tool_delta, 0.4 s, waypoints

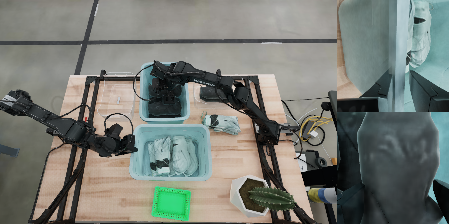R -25 835 506, -26 93 26, -1 -28 96, 63. L -152 760 172, 70 72 0, 72 -70 0, 16. Camera 934, -1 91 41, 100 1 0

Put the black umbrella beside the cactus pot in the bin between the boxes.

R497501514501500498460 L500500500500500500484
